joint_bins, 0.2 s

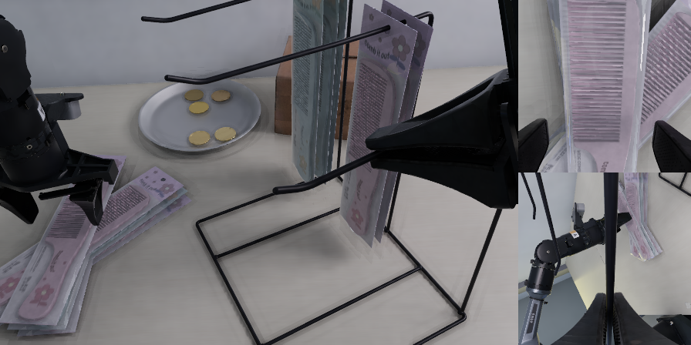R joints 7 51 -38 60 48 29, 197 -105 283, 43 78 -46, -43 -27 -86, 4. L joints -15 111 -71 0 53 -11, 354 215 57, 3 0 -100, -5 -100 0, 73. Camera 5 -34 450, 72 3 -69, 0 -100 -4

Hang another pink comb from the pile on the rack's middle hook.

128 128 128 128 128 128 0 128 134 124 127 131 127 189
